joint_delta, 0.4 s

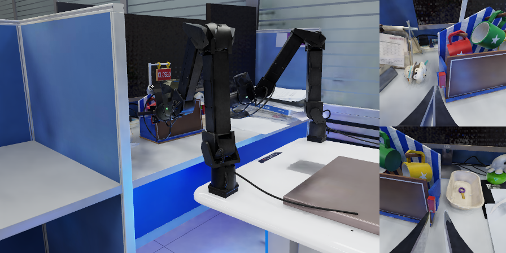R joints 33 91 33 39 25 8, 390 -135 113, 93 12 -34, 13 -99 1, 21. L joints -19 93 34 42 -2 1, 416 168 114, 90 -27 -34, -29 -96 -1, 0. Camera -442 910 365, 65 -71 -25, -74 -68 0

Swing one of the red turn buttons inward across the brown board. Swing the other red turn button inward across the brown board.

R486523516508487495479 L505526525500507502500
